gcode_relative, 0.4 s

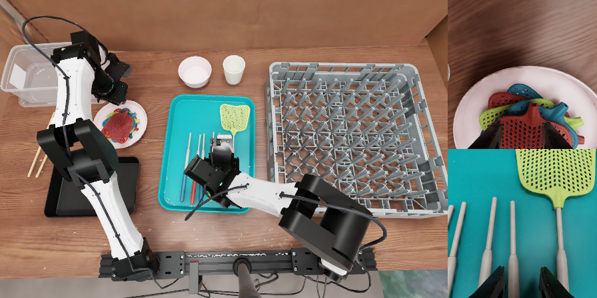R 321 38 41, 73 -5 -68, -4 -100 2, 23. L 503 370 88, 15 1 -99, -35 -93 -6, 30. Camera 70 35 793, 33 0 -94, -2 -100 -1

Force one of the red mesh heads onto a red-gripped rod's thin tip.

T1 G91 G1 X0.2 Y-0.4 Z-0.4 A0.1 B0.1 C0.1 S23.7
T2 G91 G1 X-4.4 Y0.0 Z-5.5 A-0.9 B0.4 C-0.4 S21.9
